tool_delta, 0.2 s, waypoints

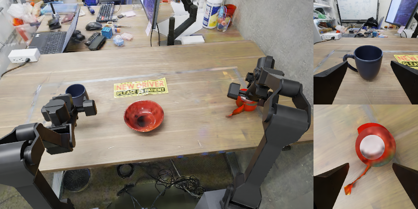R 397 658 575, 14 91 38, 94 0 -35, 86. L -334 610 534, -17 24 96, 98 0 18, 86. Camera 723, 0 76 64, 100 0 0

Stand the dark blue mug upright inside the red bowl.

R500500500500500500499 L490500510500500500501
